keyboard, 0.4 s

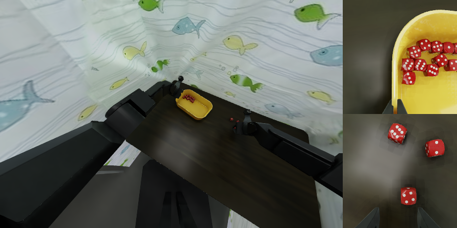R 409 562 220, 4 92 38, 99 1 -13, 34. L 65 548 479, 49 81 32, 73 -18 -66, 3. Base. Camera 598, 0 87 50, 100 0 0

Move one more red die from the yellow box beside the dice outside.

R> a64 r55 w58 i2 q8 L> x3
